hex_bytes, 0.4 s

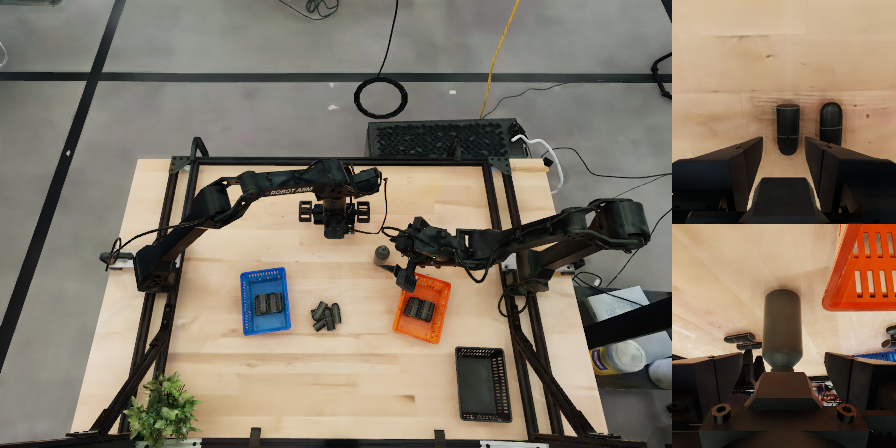R 134 958 350, -71 66 24, -32 0 -95, 69. L -5 1001 455, -1 100 1, 100 1 -2, 34. Camera 1031, 0 91 41, 100 0 0

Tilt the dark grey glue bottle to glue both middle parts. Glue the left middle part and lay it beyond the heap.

81C7FF8BE8008008001E27FB80586B80080080094A
